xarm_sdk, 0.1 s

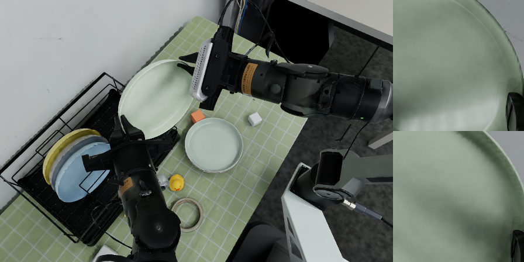R 363 -265 392, 92 2 -38, 24 -81 54, 4. L 396 -110 358, 80 -53 -27, 58 79 19, 3. Camera 179 -13 773, 21 -35 -91, -84 -55 2
right.set_servo_cartesian([362.6, -265.3, 392.1, 125.1, -48.7, 63.6])
right.set_gripper_position(33)
left.set_servo_cartesian([396.4, -110.2, 358.1, 144.8, 70.4, 109.9])
left.set_gripper_position(26)

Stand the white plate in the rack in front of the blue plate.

right.set_servo_cartesian([362.7, -265.2, 392.7, 125.1, -48.7, 63.6])
right.set_gripper_position(195)
left.set_servo_cartesian([394.9, -112.1, 356.2, 144.7, 70.0, 109.3])
left.set_gripper_position(0)
